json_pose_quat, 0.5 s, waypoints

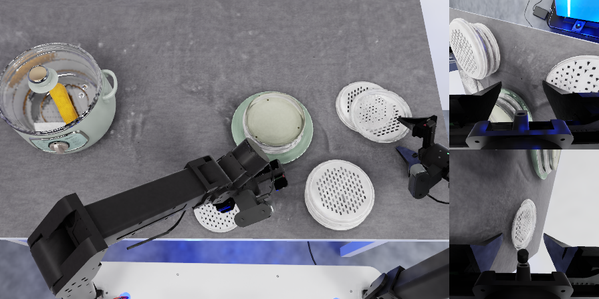R 369 -403 50, 75 43 -50, 44 23 87, 86. L 238 -67 50, 14 -46 -88, -25 84 -48, 87. Camera -1 -3 884, 37 2 -93, 0 -100 -2
{"right": {"position": [0.369, -0.403, 0.050], "rotation": [0.248, 0.440, 0.744, 0.437], "gripper": 0.086}, "left": {"position": [0.238, -0.067, 0.050], "rotation": [0.035, -0.139, 0.958, -0.247], "gripper": 0.087}}

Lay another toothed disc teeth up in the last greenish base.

{"right": {"position": [0.369, -0.403, 0.042], "rotation": [0.247, 0.442, 0.743, 0.437], "gripper": 0.088}, "left": {"rotation": [0.036, -0.139, 0.958, -0.247], "gripper": 0.088}}
